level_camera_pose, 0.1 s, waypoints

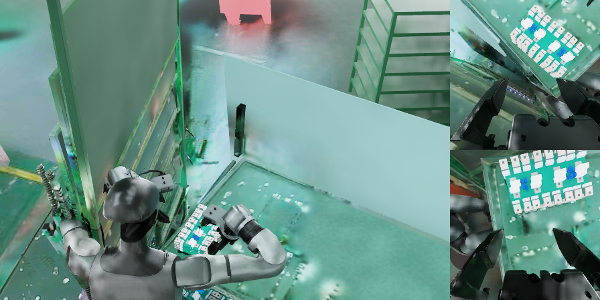R -12 1248 1044, -31 92 25, 63 0 78, 81. L -180 1229 1154, 53 84 12, 26 -2 -97, 81. Camera 1337, 0 65 76, 100 0 0
R497812511469592525563500578081 L455807538553584512526498403081

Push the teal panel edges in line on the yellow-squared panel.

done
